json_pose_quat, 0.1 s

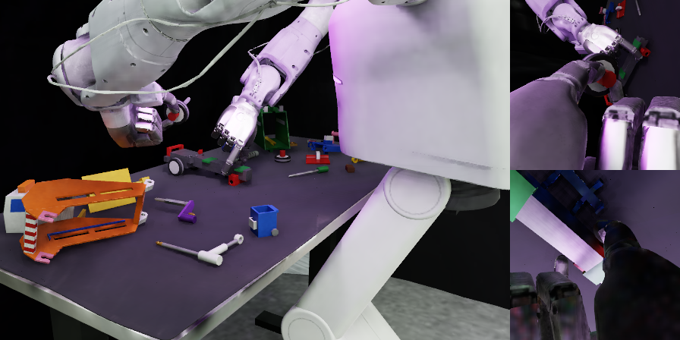R 460 12 37, 34 -1 -94, -1 -100 1, 45, tips -43 -67 202, -40 -121 200, -18 -75 99, 1 -78 91, 19 -87 80. L 390 281 207, -25 -95 -19, 52 3 -85, 14, tips -40 84 193, -39 106 194, -17 75 101, 3 76 93, 21 82 84. Camera -227 922 338, 54 -80 -26, -83 -56 0
{"right": {"position": [0.460, 0.012, 0.037], "rotation": [0.004, 0.985, -0.004, 0.171], "gripper": 0.045, "thumb": [-0.043, -0.067, 0.202], "index": [-0.040, -0.121, 0.200], "middle": [-0.018, -0.075, 0.099], "ring": [0.001, -0.078, 0.091], "little": [0.019, -0.087, 0.080]}, "left": {"position": [0.390, 0.281, 0.207], "rotation": [0.081, 0.292, 0.714, -0.631], "gripper": 0.014, "thumb": [-0.040, 0.084, 0.193], "index": [-0.039, 0.106, 0.194], "middle": [-0.017, 0.075, 0.101], "ring": [0.003, 0.076, 0.093], "little": [0.021, 0.082, 0.084]}}

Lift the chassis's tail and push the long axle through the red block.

{"right": {"position": [0.460, 0.011, 0.037], "rotation": [0.003, 0.985, 0.000, 0.171], "gripper": 0.004, "thumb": [-0.038, -0.079, 0.198], "index": [-0.035, -0.110, 0.197]}, "left": {"position": [0.390, 0.281, 0.206], "rotation": [0.080, 0.293, 0.714, -0.631], "gripper": 0.000, "thumb": [-0.040, 0.084, 0.194]}}
